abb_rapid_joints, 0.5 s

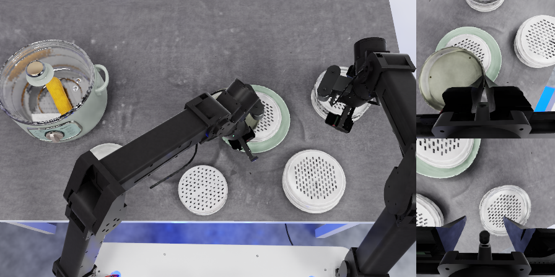R joints -3 112 88 -56 -3 -66, 409 -319 77, 19 4 -98, 88 -45 15, 86. L joints -47 122 101 -44 7 15, 336 -76 73, 20 -38 -91, -89 -46 -1, 3. Camera -1 -3 884, 37 2 -93, 0 -100 -2
T_ROB_R: MoveAbsJ [-2.9,111.7,88.1,-55.9,-2.8,-66.0], vmax, fine, tool0;
T_ROB_R: g_MoveTo 86.0;
T_ROB_L: MoveAbsJ [-46.5,121.9,100.7,-44.4,7.1,15.2], vmax, fine, tool0;
T_ROB_L: g_MoveTo 2.6;

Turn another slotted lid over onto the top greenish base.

T_ROB_R: MoveAbsJ [-13.4,112.1,85.7,-53.9,-8.3,-127.6], vmax, fine, tool0;
T_ROB_R: g_MoveTo 87.6;
T_ROB_L: MoveAbsJ [-47.6,131.9,109.2,-43.1,12.5,25.4], vmax, fine, tool0;
T_ROB_L: g_MoveTo 0.0;
